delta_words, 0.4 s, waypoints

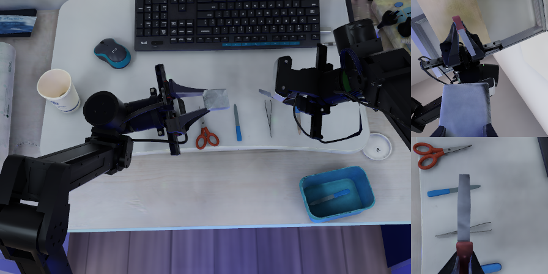R 104 750 409, -61 76 23, 15 -18 97, 11. L -50 705 387, 98 -11 14, -17 -31 94, 29. Camera 864, -7 91 41, 100 8 0

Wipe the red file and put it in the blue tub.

R left 12 up 10 tipaway 4 ccw 9 tipleft 2 close 11 L right 28 down 10 away 5 tipleft 2 close 29
